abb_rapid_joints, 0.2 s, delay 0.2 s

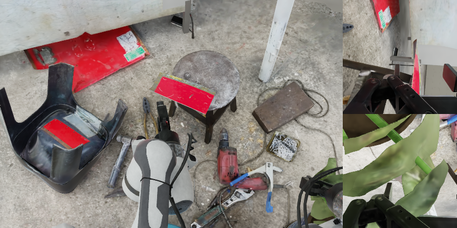R joints -4 -64 -8 -161 -4 127 -8, 347 -366 408, 50 0 -87, 2 100 1, 87. L joints 46 -59 -79 -152 47 172 -24, 503 107 295, 87 37 -32, 31 9 95, 64. Camera 82 -26 1226, 41 9 -91, 22 -97 0
T_ROB_R: MoveAbsJ [-4.5,-63.9,-7.6,-161.1,-3.7,127.1,-8.0], vmax, fine, tool0;
T_ROB_R: g_MoveTo 87.1;
T_ROB_L: MoveAbsJ [45.6,-58.5,-79.3,-151.5,46.7,172.4,-23.7], vmax, fine, tool0;
T_ROB_L: g_MoveTo 63.7;

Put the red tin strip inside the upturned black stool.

T_ROB_L: MoveAbsJ [50.1,-66.0,-84.2,-148.0,48.0,174.5,-26.0], vmax, fine, tool0;
T_ROB_L: g_MoveTo 63.6;
